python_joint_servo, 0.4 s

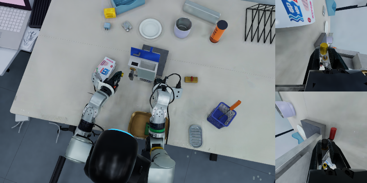R joints -38 8 3 -6 89 -12 -84, 367 -51 75, 62 18 -76, -78 1 -63, 16. L joints -11 15 0 -20 -102 7 44, 352 120 82, 89 -24 -39, 36 -16 92, 19. Camera -1 -63 1130, 27 8 -96, 26 -96 0
right.servo_j([-0.658, 0.146, 0.047, -0.105, 1.556, -0.203, -1.470])
right.gripper.move(0.016)
left.servo_j([-0.196, 0.256, -0.006, -0.343, -1.787, 0.130, 0.769])
left.gripper.move(0.019)

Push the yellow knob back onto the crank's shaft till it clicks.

right.gripper.move(0.010)
left.servo_j([-0.290, 0.072, 0.005, -0.192, -1.755, 0.091, 0.756])
left.gripper.move(0.007)
